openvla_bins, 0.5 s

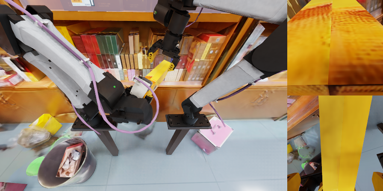R 79 -147 441, -22 59 77, 85 51 -14, 81. L 1 -11 435, 44 -38 81, 83 52 -21, 49. Camera 928, 1 -73 -69

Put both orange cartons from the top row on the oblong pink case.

123 131 127 122 132 127 220 128 128 128 128 128 128 24
